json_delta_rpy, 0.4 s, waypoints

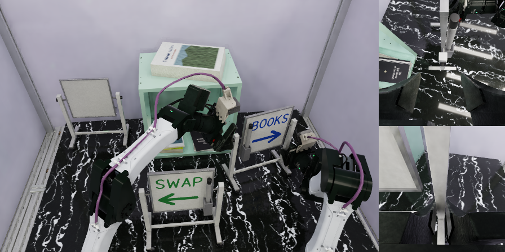R 460 -381 92, 97 25 -8, 25 -97 0, 16. L 395 -132 240, 22 -83 -52, -97 -26 0, 76. Camera -261 44 926, 73 -6 -68, -9 -100 0

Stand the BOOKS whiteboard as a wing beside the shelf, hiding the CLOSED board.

{"right": {"position": {"x": -8.0, "y": 19.8, "z": 2.7}, "rotation": {"roll": 0.9, "pitch": -1.1, "yaw": -0.2}, "grip": 0.00}, "left": {"position": {"x": 4.0, "y": -13.2, "z": -9.3}, "rotation": {"roll": 0.5, "pitch": 0.5, "yaw": 0.8}}}
